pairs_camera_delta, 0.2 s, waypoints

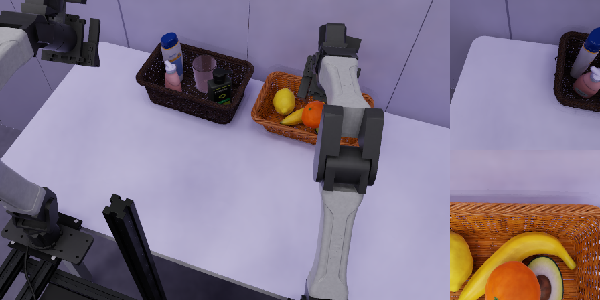R 243 -111 1129, 20 8 98, 94 27 -21, 74. L -328 -202 1046, 13 -14 98, 98 15 -11, 73. Camera 982, -1 -59 -81

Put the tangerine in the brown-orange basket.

R: position x=-11 y=+7 z=-68 rotation rx=+2.2 ry=+0.3 rz=+0.3 grip=-1 | L: position x=+0 y=+0 z=+0 rotation rx=-0.1 ry=+0.0 rz=+0.0 grip=+1
